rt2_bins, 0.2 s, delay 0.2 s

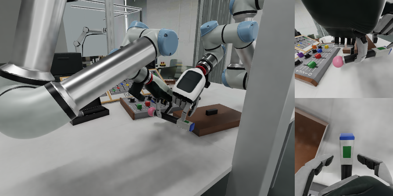R 70 48 106, 16 4 -99, -25 97 0, 48, tips 29 100 208, 31 161 208, 11 102 144, -14 105 142, -31 108 141. L 186 86 77, 0 0 -100, 25 -97 0, 29, tips -30 97 212, -32 141 212, -14 98 148, 10 103 143, 26 109 141. Camera -361 557 398, 78 -54 -31, -57 -82 0

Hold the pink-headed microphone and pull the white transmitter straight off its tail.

0 128 128 124 128 128 128 110 128 128 128 128 128 128 128 128 128 128 128 128 128 128 128 128 128 128 128 128 128 255 128 128 128 128 128 128 128 128 128 128 128 128 128 128 128
